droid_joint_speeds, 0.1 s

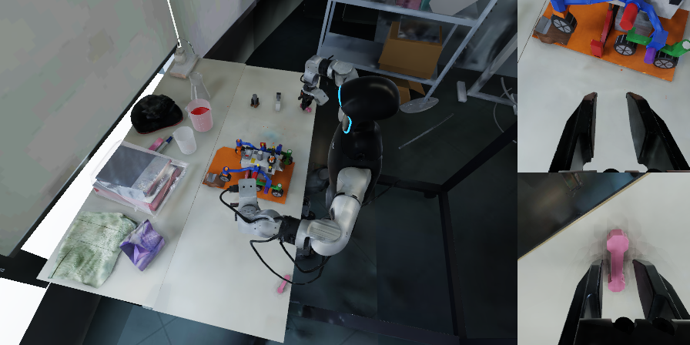R joints -13 -90 19 36 -82 -75 1, 137 -413 14, 0 1 -100, 53 85 1, 25. L joints -88 90 -86 3 -60 11 -65, 295 176 147, 16 -65 -75, -98 -22 -2, 23. Camera 200 532 902, 9 -53 -85, -99 -16 0

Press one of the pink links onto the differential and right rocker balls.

[-0.01, 0.01, -0.01, 0.01, 0.01, 0.01, 0.06, 1.00, 0.00, 0.00, 0.00, 0.00, 0.00, 0.00, 0.00, 0.72]
